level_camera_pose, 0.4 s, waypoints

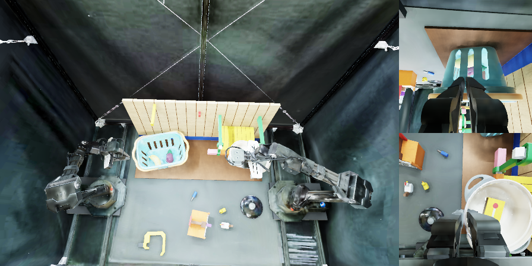R 212 946 310, -33 94 7, -1 -8 100, 2. L -341 1115 402, 76 65 2, -3 1 100, 0. Camera 1228, 2 90 44, 100 -2 0
R553737327467594507499492600002 L415779350576565502497501600000

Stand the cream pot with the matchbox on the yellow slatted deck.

R553739345466594507498492600000 L415779350576565502497500600000
